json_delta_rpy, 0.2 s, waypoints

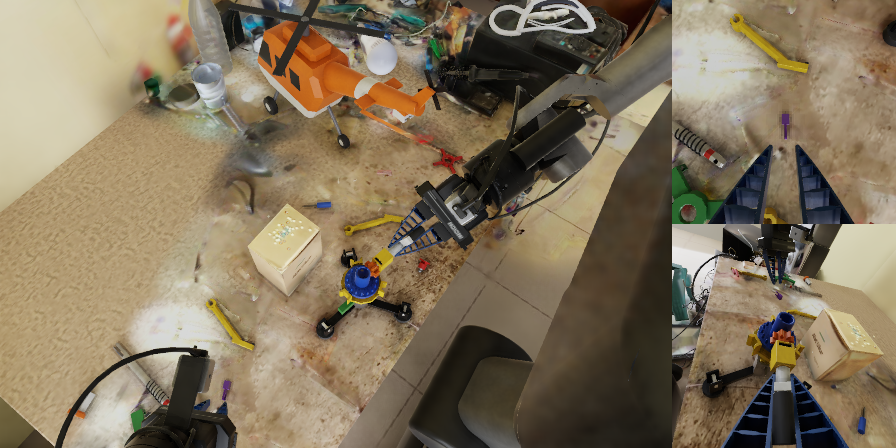R 238 -85 119, 38 81 -45, 90 -23 36, 14. L 342 274 44, 22 -45 -87, -89 -45 1, 22. Camera 156 215 733, 27 -40 -88, -82 -57 0

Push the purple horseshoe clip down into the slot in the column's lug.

{"right": {"position": {"x": 0.0, "y": -0.1, "z": 0.0}, "rotation": {"roll": -0.1, "pitch": 0.0, "yaw": 0.1}, "grip": 0.00}, "left": {"position": {"x": 2.8, "y": -5.2, "z": -6.5}, "rotation": {"roll": -0.2, "pitch": -0.1, "yaw": 0.0}, "grip": 0.21}}
